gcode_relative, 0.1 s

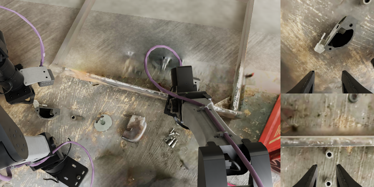R 343 -23 49, 34 6 -94, 23 -97 2, 22. L 116 391 127, -2 -1 -100, -54 -84 2, 32. Camera 23 -50 796, 36 21 -91, 49 -87 0

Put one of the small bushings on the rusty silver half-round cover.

T1 G91 G1 X0.2 Y-1.3 Z-2.9 A-0.2 B0.2 C-0.1 S22.2
T2 G91 G1 X0.0 Y0.0 Z0.0 A0.0 B0.0 C0.0 S32.4
